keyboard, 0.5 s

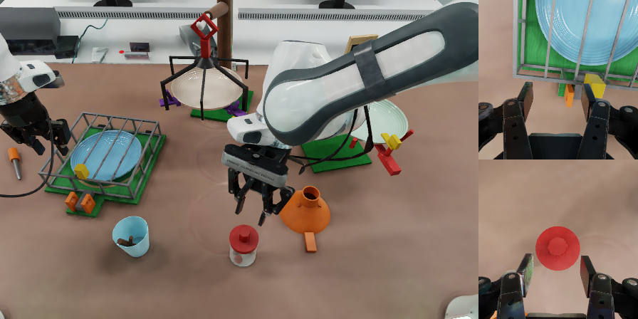R 41 571 335, -20 90 -38, -88 1 47, 48. L -437 572 502, 4 100 1, 100 -4 -1, 52. Camera 728, 2 76 65, 100 -3 0

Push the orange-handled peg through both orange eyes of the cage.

R> x1 L> a56 f10 w31 k11 q7 l2 x5
